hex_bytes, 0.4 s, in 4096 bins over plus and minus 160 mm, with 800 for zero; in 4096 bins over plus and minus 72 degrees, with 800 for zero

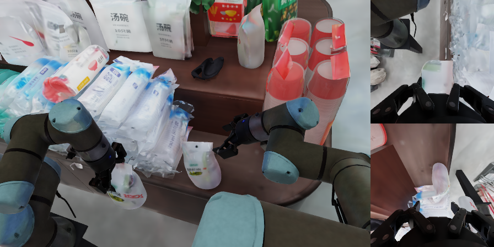R 0 707 474, -64 71 30, -43 0 -90, 88. L -318 693 357, 0 100 0, 33 0 94, 71. Camera 980, -12 78 61, 99 16 0

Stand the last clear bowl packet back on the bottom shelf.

43F61A4D595380295D0008008008008008008009A1
